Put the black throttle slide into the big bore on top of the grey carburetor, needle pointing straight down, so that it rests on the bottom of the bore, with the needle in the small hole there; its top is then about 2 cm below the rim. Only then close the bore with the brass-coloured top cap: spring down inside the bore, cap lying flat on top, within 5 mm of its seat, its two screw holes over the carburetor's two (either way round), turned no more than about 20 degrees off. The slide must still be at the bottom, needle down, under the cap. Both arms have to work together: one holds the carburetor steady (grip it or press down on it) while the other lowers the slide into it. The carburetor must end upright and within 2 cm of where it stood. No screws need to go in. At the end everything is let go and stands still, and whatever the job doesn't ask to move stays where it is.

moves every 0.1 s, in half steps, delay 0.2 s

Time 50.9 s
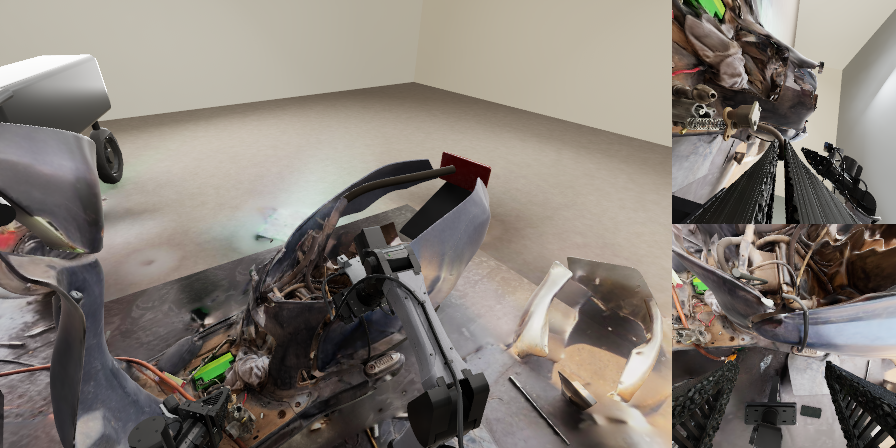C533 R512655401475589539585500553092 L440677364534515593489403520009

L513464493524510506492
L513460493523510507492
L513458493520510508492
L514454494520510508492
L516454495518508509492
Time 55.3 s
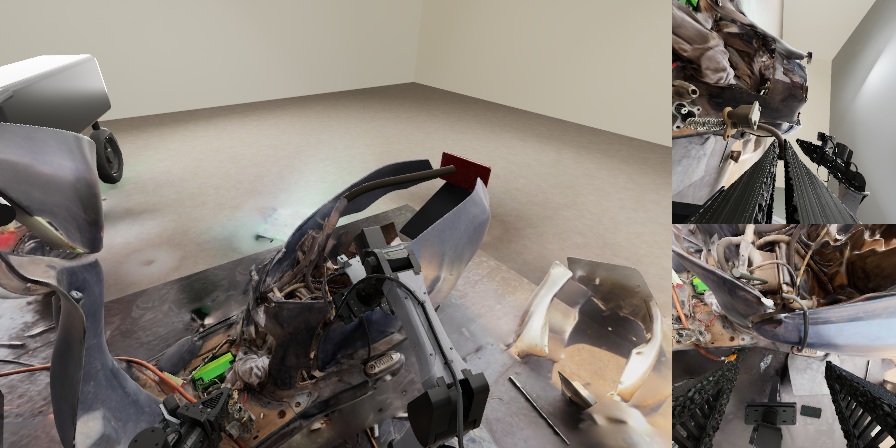C533 R512655401475589539585500553092 L441673363537504593492401508009

L504512500507498499492
L501502503
L500502504
L500508504
L500512504496498495492
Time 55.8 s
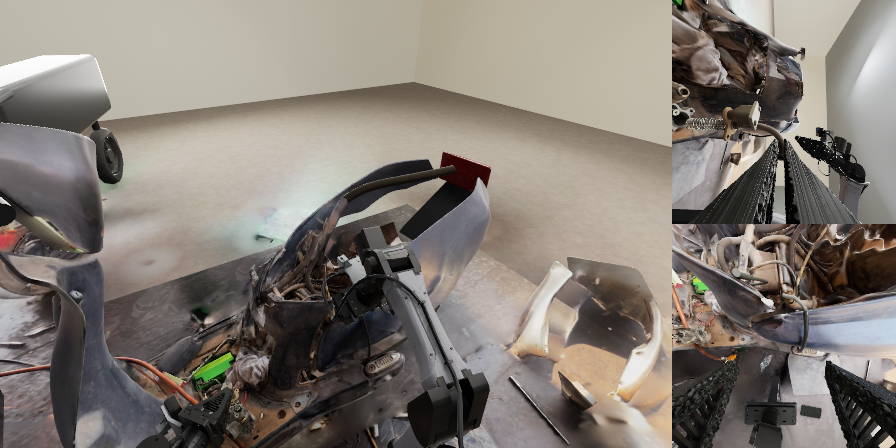C533 R512655401475589539585500553092 L442673362538500593495400502009

L500514504496498495492
L500514504496498495492
L500514504496498495492
L500514504496498495492
L500514504496498495492
L497514505496498495492
L495512504496496495492
L496506503
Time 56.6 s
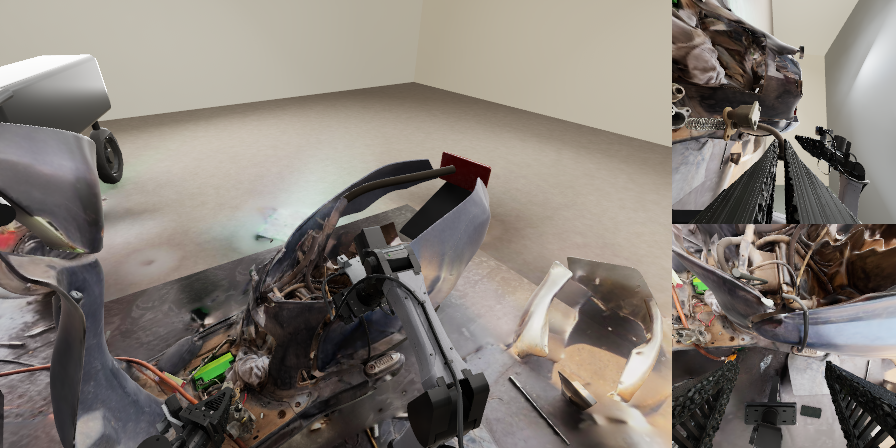C533 R512655401475589539585500553092 L443674362538500592494400503009

hold
hold
hold
L496504500
L496506500
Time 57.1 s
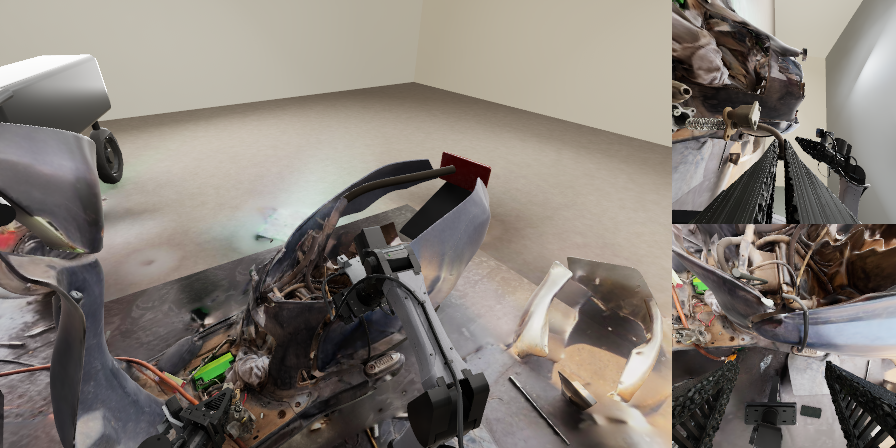C533 R512655401475589539585500553092 L442674363537501593492400504009

L496508500
L496510500
L496514500
L496516500
L496516498
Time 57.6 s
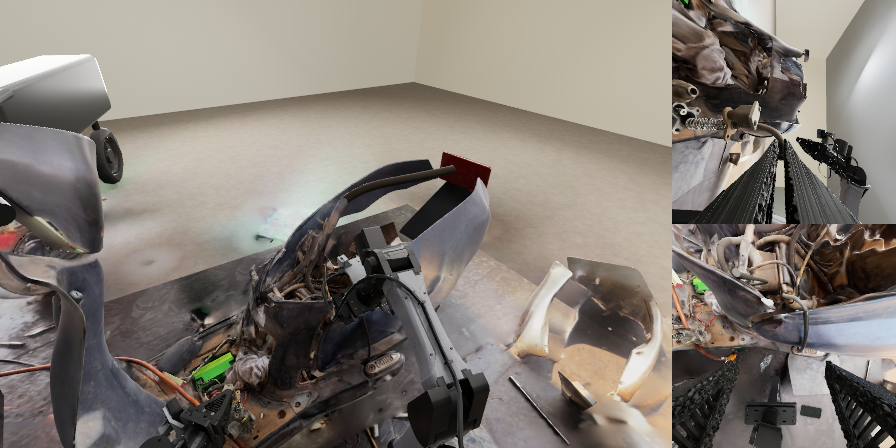C533 R512655401475589539585500553092 L442677363537501593492400505009

L496514498
L496508498
L496508498
L496510498
L496512498
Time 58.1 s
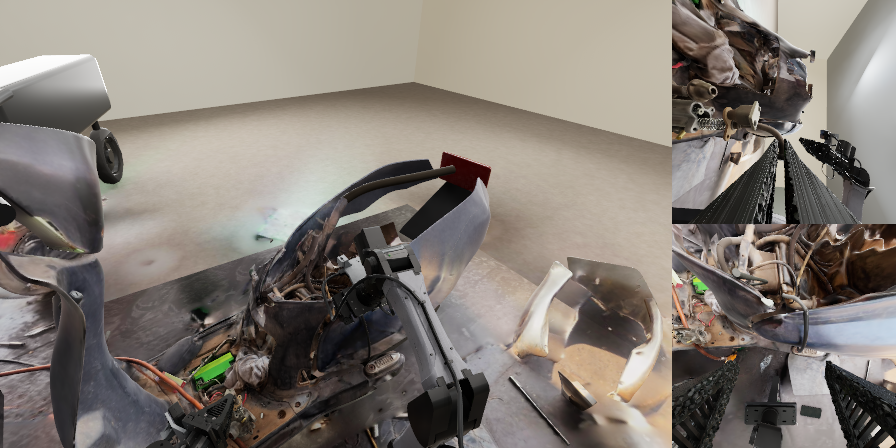C533 R512655401475589539585500553092 L443680362537502593491401505009

L496512498
L496510498
L495508497
L495510497
L497512496
